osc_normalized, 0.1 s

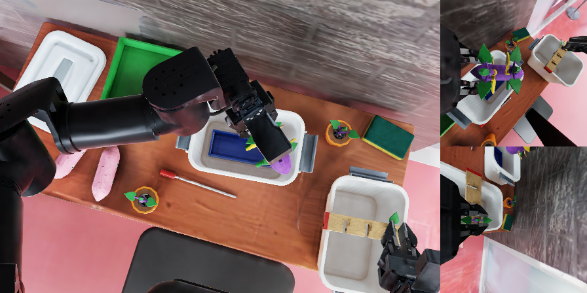R 281 -315 174, 79 7 -61, 9 -100 0, 18. L 409 8 206, -3 -28 -96, -72 67 -17, 42. Camera 203 27 1049, 17 5 -99, 27 -96 0

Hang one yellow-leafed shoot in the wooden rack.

[-0.018, 0.052, 0.069, -0.009, 0.002, 0.079, 0.67, -0.034, -0.006, -0.007, -0.025, 0.022, -0.087, 1.00]
